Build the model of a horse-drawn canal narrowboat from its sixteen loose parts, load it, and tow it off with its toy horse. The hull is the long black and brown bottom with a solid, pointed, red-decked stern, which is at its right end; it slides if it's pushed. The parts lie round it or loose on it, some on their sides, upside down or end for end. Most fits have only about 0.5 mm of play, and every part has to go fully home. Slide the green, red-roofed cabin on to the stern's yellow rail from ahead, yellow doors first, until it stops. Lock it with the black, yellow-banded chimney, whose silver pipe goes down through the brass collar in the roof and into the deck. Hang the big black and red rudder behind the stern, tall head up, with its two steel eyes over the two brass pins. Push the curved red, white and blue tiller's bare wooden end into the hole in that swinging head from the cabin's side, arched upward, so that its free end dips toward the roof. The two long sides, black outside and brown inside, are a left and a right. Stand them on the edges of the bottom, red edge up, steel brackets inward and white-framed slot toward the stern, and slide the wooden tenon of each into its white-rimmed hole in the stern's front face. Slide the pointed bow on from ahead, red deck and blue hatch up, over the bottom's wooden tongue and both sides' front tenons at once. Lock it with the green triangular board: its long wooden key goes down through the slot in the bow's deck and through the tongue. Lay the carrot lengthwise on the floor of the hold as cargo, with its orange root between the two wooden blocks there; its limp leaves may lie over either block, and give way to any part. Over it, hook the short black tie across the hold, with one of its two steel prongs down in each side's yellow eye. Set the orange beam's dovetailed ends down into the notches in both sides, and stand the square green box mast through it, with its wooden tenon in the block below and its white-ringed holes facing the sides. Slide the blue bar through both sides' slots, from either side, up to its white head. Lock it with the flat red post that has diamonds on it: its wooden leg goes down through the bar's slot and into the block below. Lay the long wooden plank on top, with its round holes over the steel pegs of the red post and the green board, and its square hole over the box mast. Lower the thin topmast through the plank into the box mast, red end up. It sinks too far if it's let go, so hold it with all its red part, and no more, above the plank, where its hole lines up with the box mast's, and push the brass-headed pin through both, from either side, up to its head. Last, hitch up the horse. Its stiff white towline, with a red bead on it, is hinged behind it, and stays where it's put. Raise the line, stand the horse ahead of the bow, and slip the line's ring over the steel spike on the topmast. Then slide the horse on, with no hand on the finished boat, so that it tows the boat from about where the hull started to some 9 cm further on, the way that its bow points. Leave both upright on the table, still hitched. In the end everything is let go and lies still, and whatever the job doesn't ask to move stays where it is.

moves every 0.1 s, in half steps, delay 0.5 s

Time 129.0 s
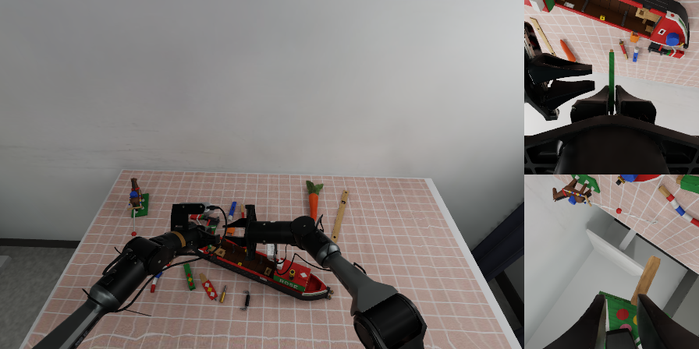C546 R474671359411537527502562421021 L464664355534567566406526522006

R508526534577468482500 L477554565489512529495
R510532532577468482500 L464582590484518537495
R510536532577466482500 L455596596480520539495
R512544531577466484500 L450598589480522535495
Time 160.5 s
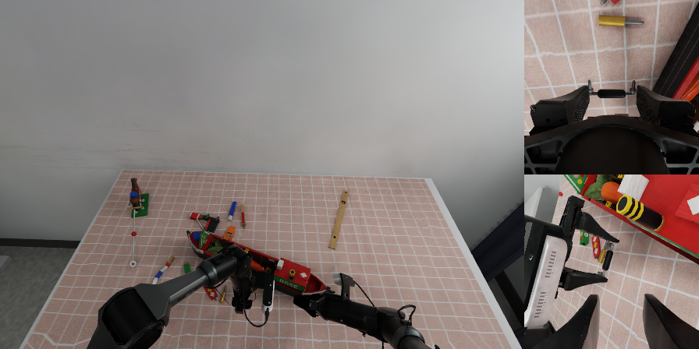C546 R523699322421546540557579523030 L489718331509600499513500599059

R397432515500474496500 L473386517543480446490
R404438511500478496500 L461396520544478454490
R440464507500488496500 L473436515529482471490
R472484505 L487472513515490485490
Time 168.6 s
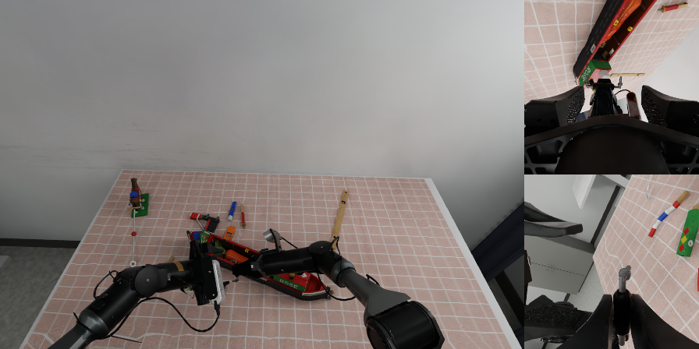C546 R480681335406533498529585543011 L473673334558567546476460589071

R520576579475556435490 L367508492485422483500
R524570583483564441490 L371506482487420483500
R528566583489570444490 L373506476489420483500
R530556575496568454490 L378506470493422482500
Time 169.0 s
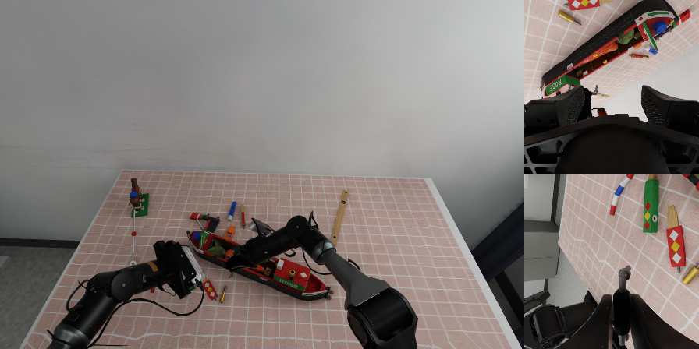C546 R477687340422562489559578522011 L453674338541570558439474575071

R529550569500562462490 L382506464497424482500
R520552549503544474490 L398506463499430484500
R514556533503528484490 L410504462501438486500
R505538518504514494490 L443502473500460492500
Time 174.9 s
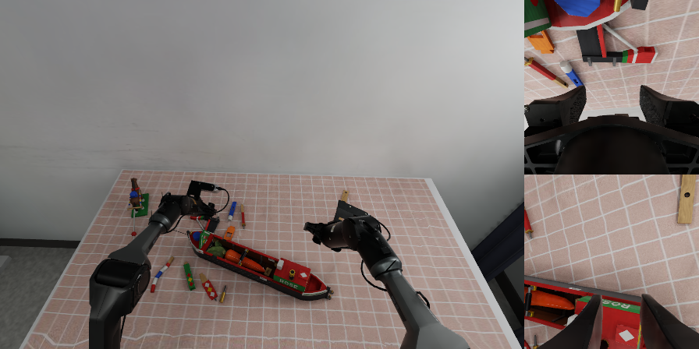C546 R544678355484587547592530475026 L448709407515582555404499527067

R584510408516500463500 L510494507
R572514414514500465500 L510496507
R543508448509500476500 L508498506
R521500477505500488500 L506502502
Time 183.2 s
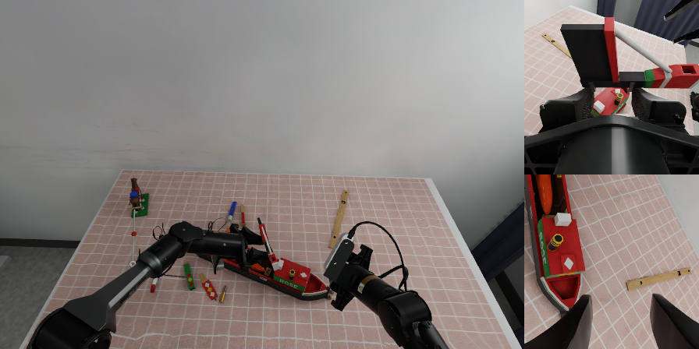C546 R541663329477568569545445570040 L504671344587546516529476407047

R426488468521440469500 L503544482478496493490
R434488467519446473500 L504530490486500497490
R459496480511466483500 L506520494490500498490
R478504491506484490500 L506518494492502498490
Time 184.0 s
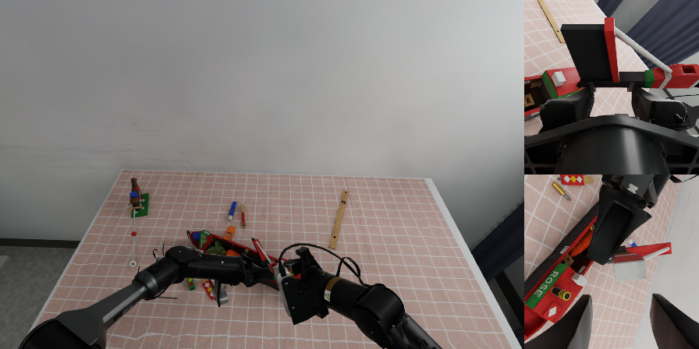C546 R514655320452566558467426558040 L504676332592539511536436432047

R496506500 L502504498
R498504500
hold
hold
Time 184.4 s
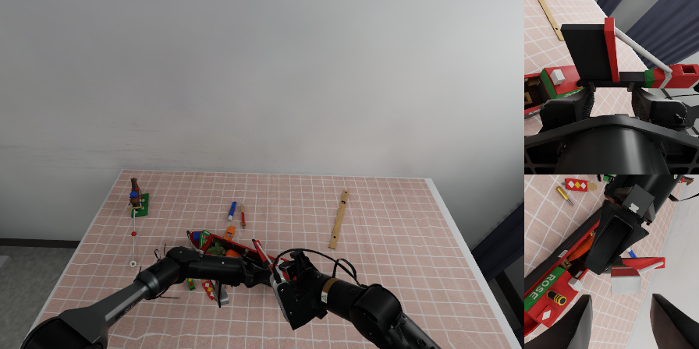C546 R513655319451566557463425556040 L505677331592538510535434433047

hold
R491510510
R483518521
R479522525
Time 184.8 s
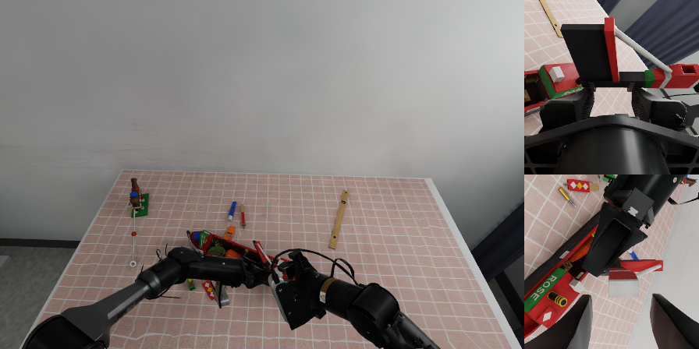C546 R512656319451567556462426556040 L505678331592539509535433434047

R481518523
R485518519
R489516515
R489514513
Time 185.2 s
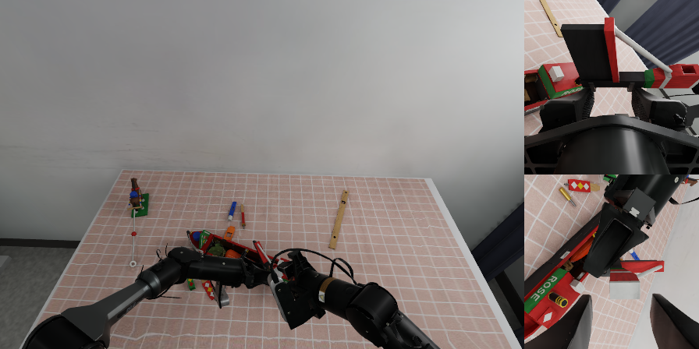C546 R512657320451568555462427556040 L505678331592539509535433435047

R491514510
R492512508
R492512506
R492512508
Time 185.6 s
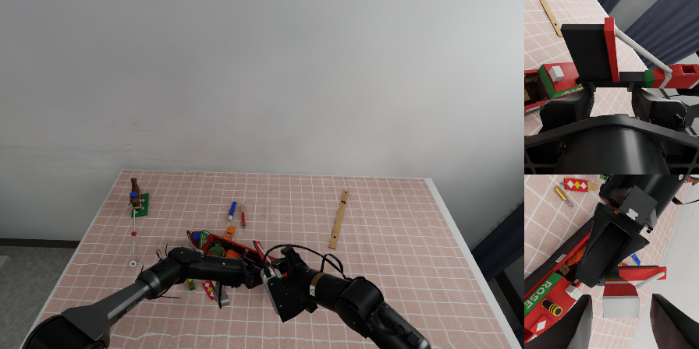C546 R509660323451568556462427557040 L505678331592539509535433435047

R494508506
R498506504
R500504502
hold
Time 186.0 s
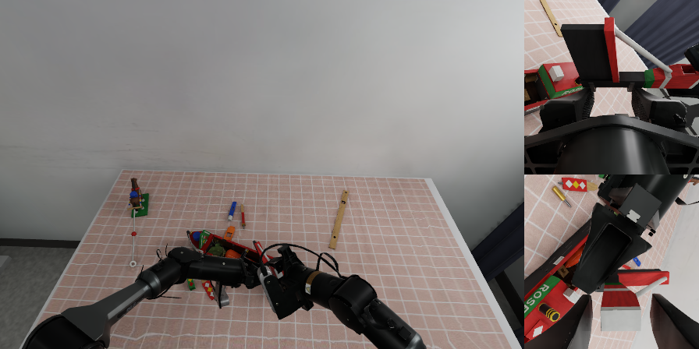C546 R507661325451567556462427556040 L505678331592539509535433435047

hold
hold
hold
hold
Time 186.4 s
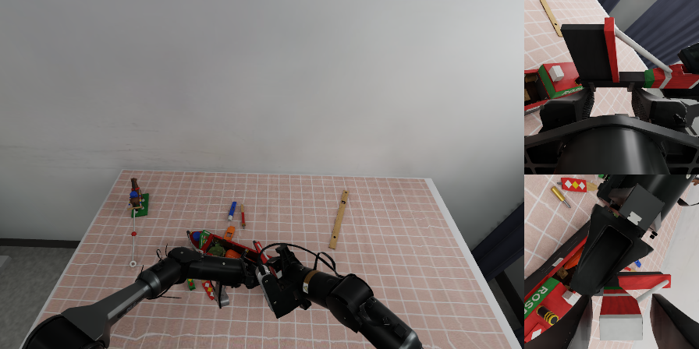C546 R507662326451567555462427557040 L505678331592539509535433435047

R500500500500500498460
R500500500500500498460
R500500500500500498476
R500500500500500500477
R500500500500500500477
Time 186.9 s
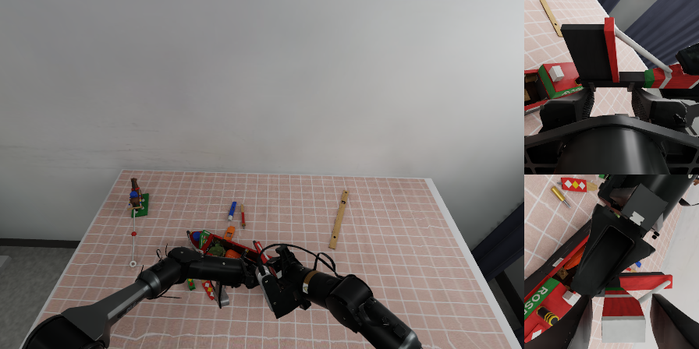C546 R507663326451567556463426556040 L505678331592539509535433435047

R500500500500500500477
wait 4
L498500502502498500514
L498498504504498502513
L476490503502498502510
L454484500
L440480497506500504500
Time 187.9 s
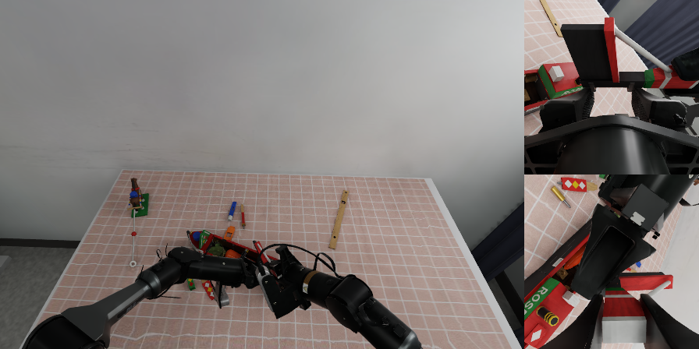C546 R507663326451567556463426556024 L505678331592539509535433435047

L438482493510502506500
R515486489495512512490 L442494493523506513500
R533476478489526523490 L446504497535508518500
R549472476480540533490 L444512499547514524500
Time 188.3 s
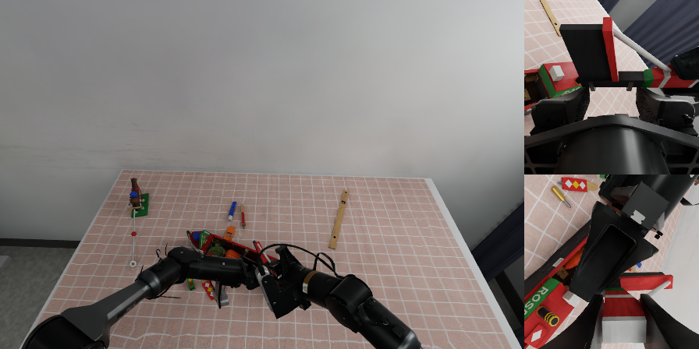C546 R506663326451567555462427556024 L504678331592539509535433434058

R559476479476548537490 L442516501553516527500
R568486489472558539490 L436518505560518531500
R574496494468562540490 L430518505564520535500
R580506502468568538490 L422520510568522541500
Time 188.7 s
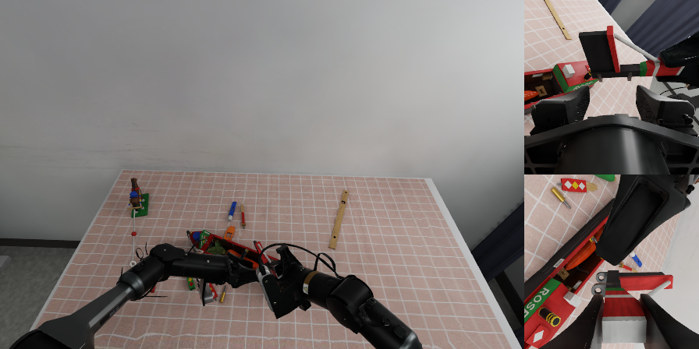C546 R507662325451567556466426559024 L495675331590542511536440429058

R582512506468568536490 L418520512568522545500
R583520510468570536490 L414520512568524547500
R585524512470572534490 L412520512568524549500
R583534512470572532490 L411518512567526551500
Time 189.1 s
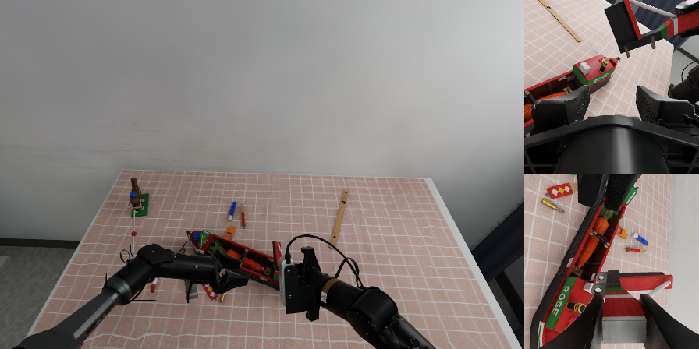C546 R516659322454565560499432573024 L486676331585550515534469411058

R583540512467572530490 L411516512565528553500
R579548510467572528490 L409512513561528555500
R574554508467572526490 L406510511559530557500
R570564507465574524490 L404508509557530559500
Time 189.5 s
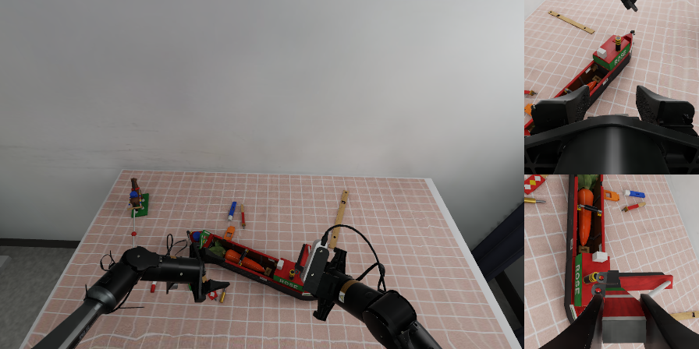C546 R529661324466569564541450576024 L474679332575562523522510403058

R568568505463574524490 L402506509555532561500
R562572503463574522490 L402504507551532566500
R556576499461572520490 L400500505549532568500
R550578500461572518490 L400496503545532568500
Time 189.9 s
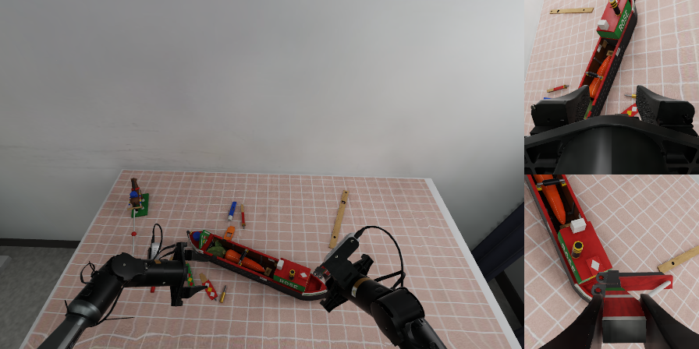C546 R542667326480576562576472558024 L461681333561571534497545411058

R546578498461572516490 L400494503543532570500
R538572500465568514490 L400490501540534572500
R534564502466564510490 L400488497538534574500
R521554511472554505490 L404484495532532575500
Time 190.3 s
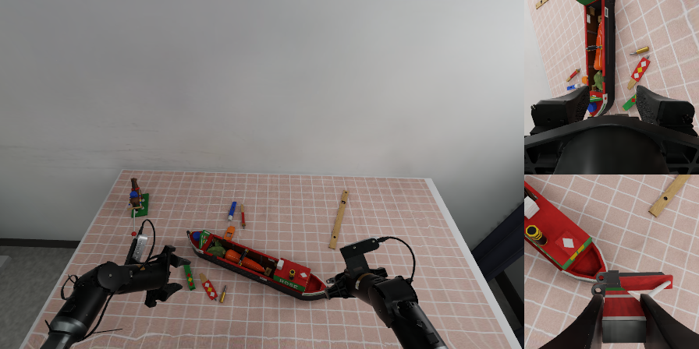C546 R552678327494586551597492525024 L447681333545578545464561430058

R511548515476546503490 L408482493528530575500
R487534521484530501490 L414480492524528571500
R469522524490516500490 L419480490519526567500
R473508515496506500490 L427478490517522561500
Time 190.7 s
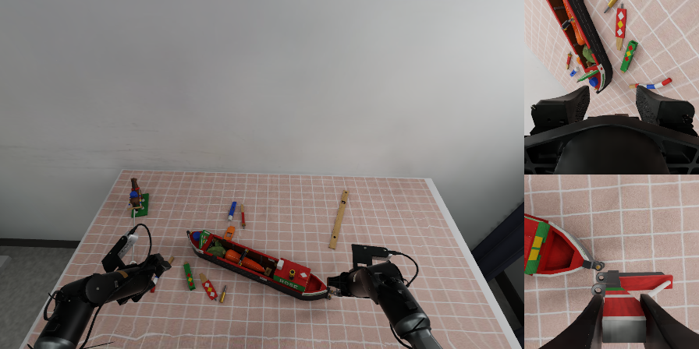C546 R558691327503595531599502486024 L431681333525580555430554453058

R486502507 L433478489515520557500
L454484494510512540500
L474488499507506522500
L486492501506502510500
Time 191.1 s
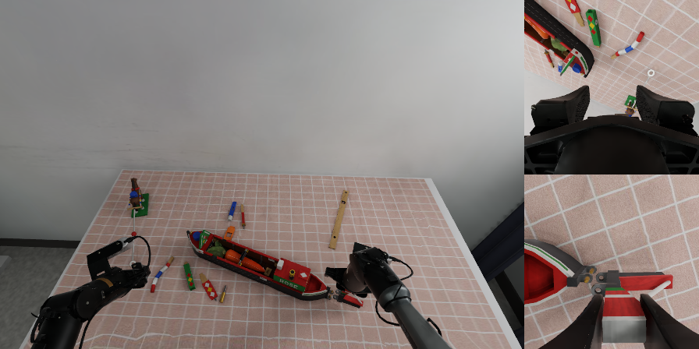C546 R559699329507598517593500462024 L418678331505578562407527474058

L492494502506502506500
L492494502506500506500
L494494502506500504500
L496494502
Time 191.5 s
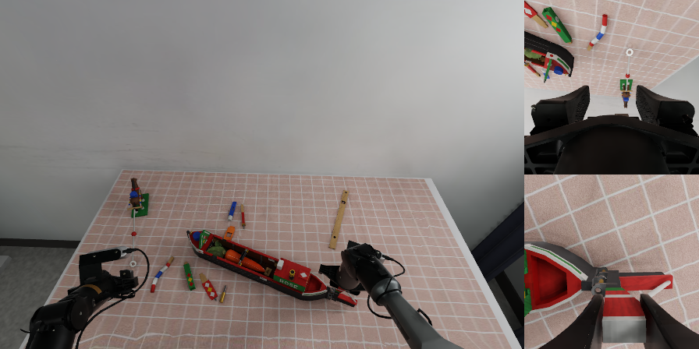C546 R556701331507598516592500461024 L409676329492575566401503485058

L498496502
hold
hold
hold
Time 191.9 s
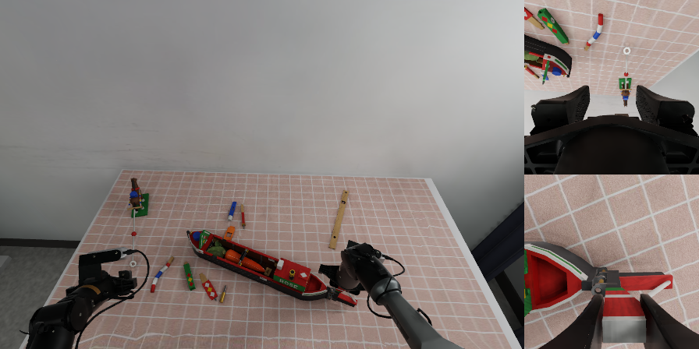C546 R556700331507598516592500461024 L408676329491574567401501486058

hold
R504500500500502500490
R506498500
R506498500
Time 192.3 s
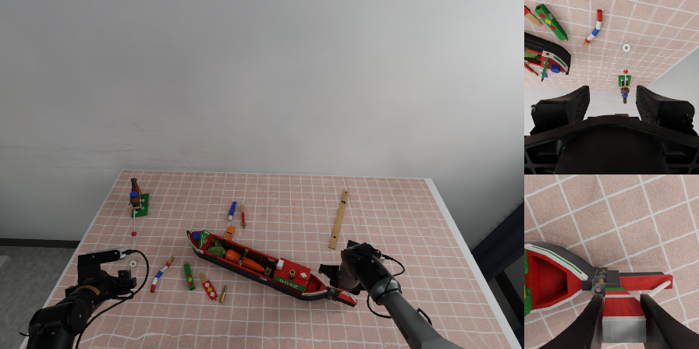C546 R556700331507598516592500461024 L408675329490573568401500486058

hold
hold
hold
R504500500502502500490
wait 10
R500504502
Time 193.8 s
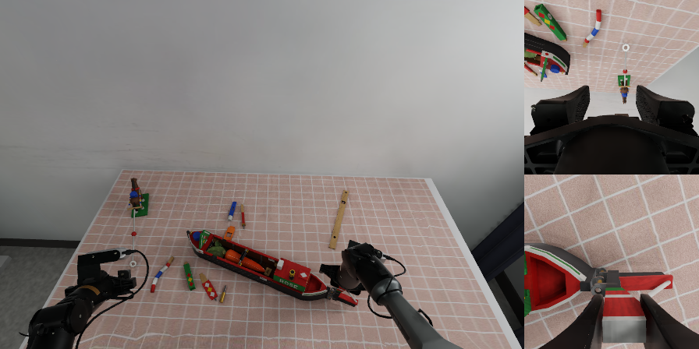C546 R557700331507598516592500460024 L407675329490573568401500485058

R498508502
R498510502
R498512500
R498514500
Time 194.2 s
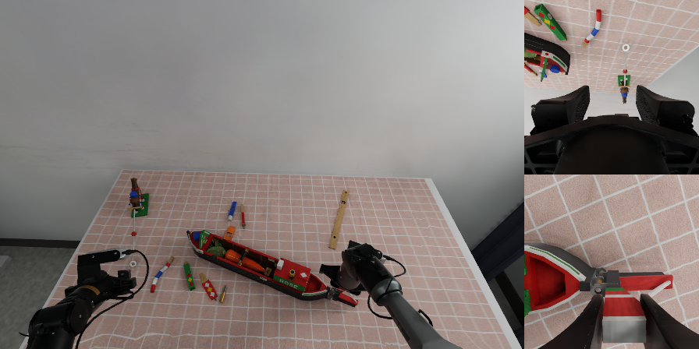C546 R557700331507598516592500460024 L407675329490573568401500485058

R498514500
R498512500
R498510500
R498508502
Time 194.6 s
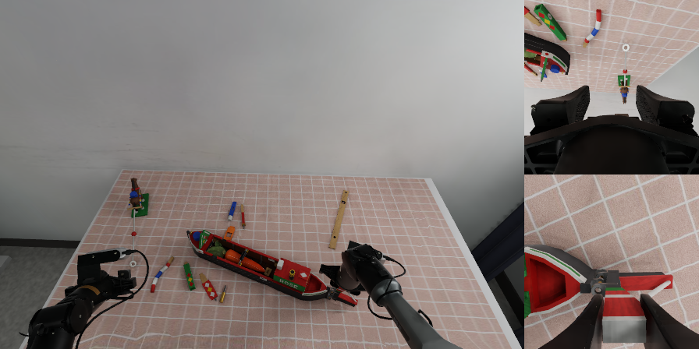C546 R557701331507598517592500460024 L407675329490573568401500485058

R498506502
R498506502
R498504500
hold
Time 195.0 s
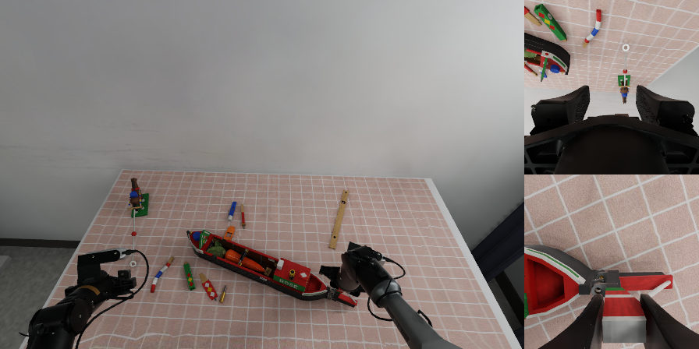C546 R557702331507598517591500460024 L407675329490573568401500485058

hold
hold
R500506500
R502510500
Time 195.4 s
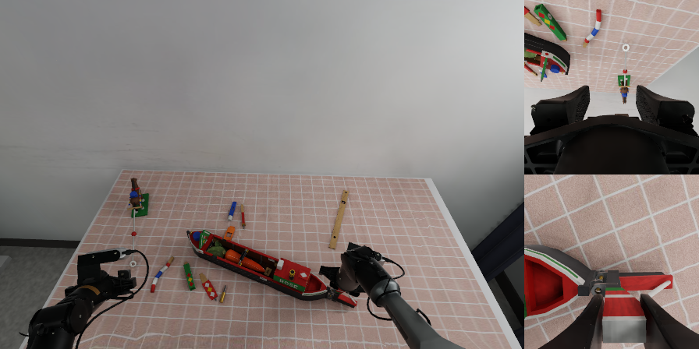C546 R557703331507598517592500460024 L407675329490573568401500485058

R500514500
R500516500
R500510500
R500506500
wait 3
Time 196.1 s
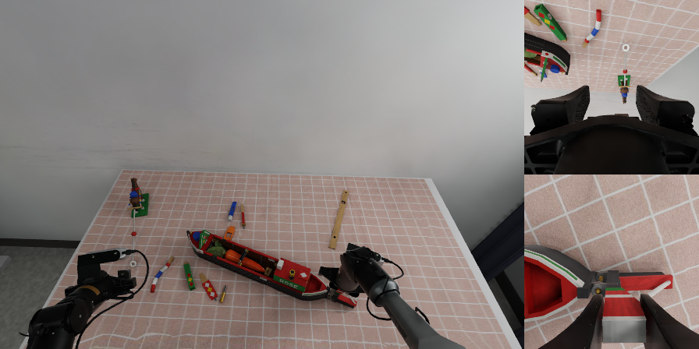C546 R557704331507598516592500460024 L407675329490573568401500485058

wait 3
R496502498500500500516 L505542522480502497492
R494500498500498502516 L510582544460506494492
R494478496500498502513 L517620555444508493486
R494454490 L523640555438508493489
R499432488500498502500 L524646541438508493492
R503420486502498502500 L525646527440508495500
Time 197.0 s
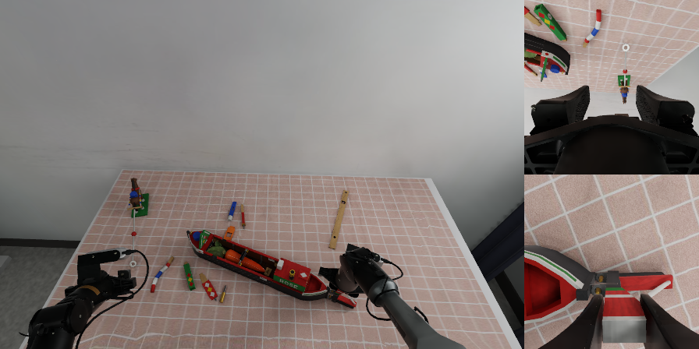C546 R557705331507598516592500460025 L408676329490573567401500485056

R529420485520490503500 L519620515456506496500
R557422481538482502500 L514598509472504497500
R581420474556476491500 L508556506486502499500
R591418470565474483500 L504526508
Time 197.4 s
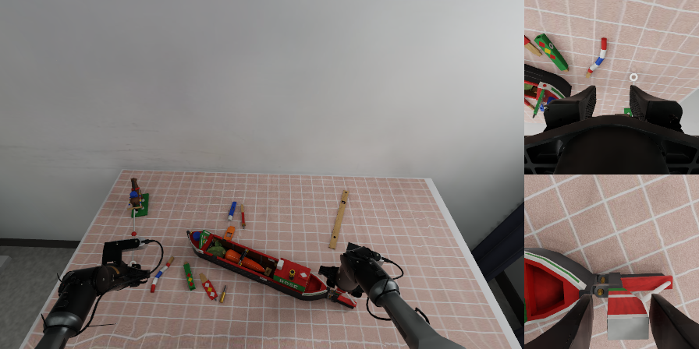C546 R557702331507598518591501460039 L410695338496590543401500489040

R586422466563478471500 L504510504
R578428464560482463500 L504506502
R545452476539488474500 L504506502
R519472489519492485500 L504506502
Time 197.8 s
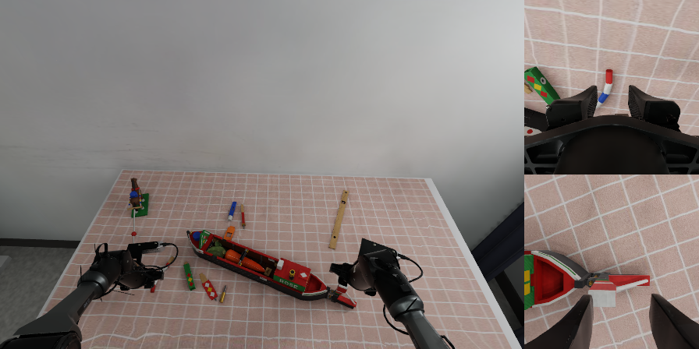C546 R563690329506595531593506465039 L412714340499598520400500492038

R502486498506494496500 L502504502
R498490498
R496492498
R496492498
